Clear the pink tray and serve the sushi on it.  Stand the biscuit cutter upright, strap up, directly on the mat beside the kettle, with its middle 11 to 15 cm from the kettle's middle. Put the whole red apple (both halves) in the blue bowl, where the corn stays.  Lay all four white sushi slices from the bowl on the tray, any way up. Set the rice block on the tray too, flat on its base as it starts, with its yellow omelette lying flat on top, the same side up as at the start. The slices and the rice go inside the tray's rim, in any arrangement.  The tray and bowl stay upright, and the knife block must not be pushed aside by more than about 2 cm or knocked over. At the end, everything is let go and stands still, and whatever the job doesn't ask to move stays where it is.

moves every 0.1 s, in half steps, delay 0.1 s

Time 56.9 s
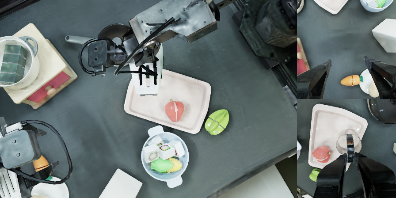C580 R501651292504600503500497600011 L450638247550584523541500409059

R497484498
R497484498
R497488498
R498494499
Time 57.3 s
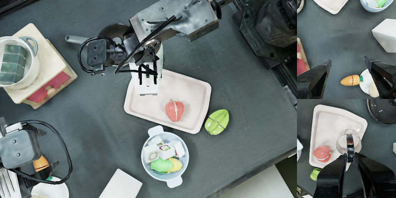C580 R500649292503600503500497600011 L450638247550584523541500409059

hold
hold
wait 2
R499480518
R498458536
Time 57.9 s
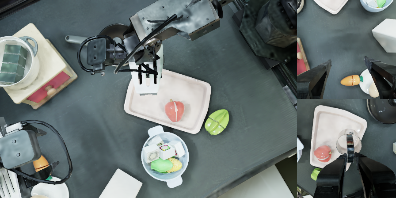C580 R500649292503600503500497600011 L450638247550584523541500409059

R495458562
R495470578
R496480580
R499490582
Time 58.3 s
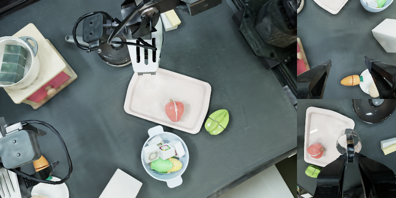C580 R499642302502600502500498600011 L450638247550584523541500409059

R503502584
R504508583
R503510584
R503508584
